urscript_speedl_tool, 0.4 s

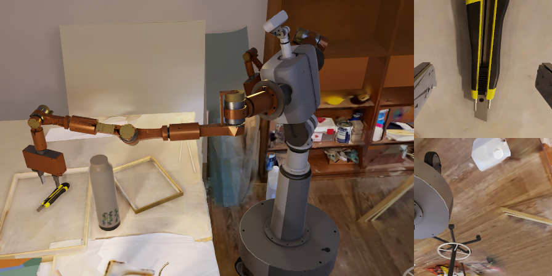R 305 1343 2357, 27 95 -15, 50 -1 87, 84. L -624 1155 1377, 0 100 0, 93 0 -36, 59. Base. Camera 1246, 0 56 83, 100 0 0

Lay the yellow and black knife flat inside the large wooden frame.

speedl(in_tool([0.000, 0.000, 0.000, 0.00, 0.00, 0.00]), a=5) # right
rq_move(1) # right
speedl(in_tool([-0.002, 0.000, -0.044, 0.00, 0.00, 0.00]), a=5) # left
rq_move(80) # left
set_base([0.000, 0.000, 0.000])
